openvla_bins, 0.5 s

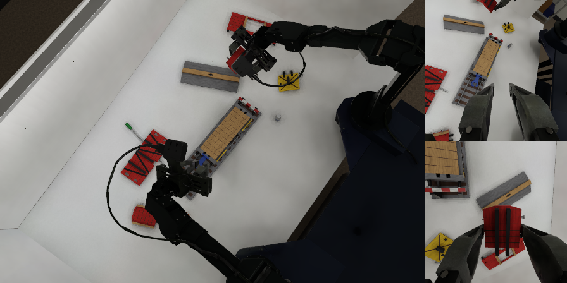R 89 -254 1208, -38 16 91, -73 -66 -19, 61. L -30 65 1026, 47 -33 82, 88 21 -43, 26. Camera 1280, 0 -21 -98

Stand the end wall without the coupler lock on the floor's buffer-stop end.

128 170 89 140 109 152 72 162 90 113 132 168 169 91
